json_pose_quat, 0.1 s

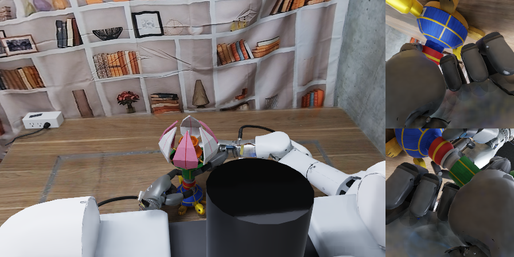R 494 12 138, -59 72 -36, -81 -53 26, 64, tips -40 -136 230, -36 -209 230, -7 -148 128, 12 -151 122, 32 -151 116. L 500 13 69, 33 -80 -50, 93 37 1, 39, tips -44 145 232, -45 195 233, -12 147 136, 10 150 133, 29 151 125. Camera -204 71 813, 80 -8 -59, -10 -99 0
{"right": {"position": [0.494, 0.012, 0.138], "rotation": [0.166, -0.687, 0.455, 0.541], "gripper": 0.064, "thumb": [-0.040, -0.136, 0.230], "index": [-0.036, -0.209, 0.230], "middle": [-0.007, -0.148, 0.128], "ring": [0.012, -0.151, 0.122], "little": [0.032, -0.151, 0.116]}, "left": {"position": [0.500, 0.013, 0.069], "rotation": [0.417, 0.486, 0.717, -0.276], "gripper": 0.039, "thumb": [-0.044, 0.145, 0.232], "index": [-0.045, 0.195, 0.233], "middle": [-0.012, 0.147, 0.136], "ring": [0.010, 0.150, 0.133], "little": [0.029, 0.151, 0.125]}}

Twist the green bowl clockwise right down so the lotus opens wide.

{"right": {"position": [0.502, 0.007, 0.134], "rotation": [0.160, -0.689, 0.455, 0.540], "gripper": 0.063}, "left": {"gripper": 0.000, "index": [-0.045, 0.194, 0.233], "ring": [0.010, 0.149, 0.133]}}
